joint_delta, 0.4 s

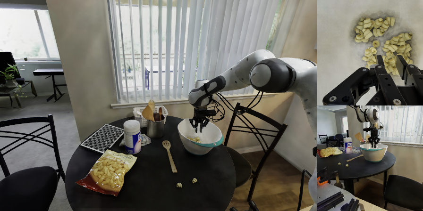R joints -4 39 5 -93 -5 127 15, 667 6 149, -10 -2 -100, 17 98 -4, 25. Camera -89 521 736, 87 -26 -42, -28 -96 2

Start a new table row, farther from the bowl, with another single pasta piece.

R499560492531496509499501
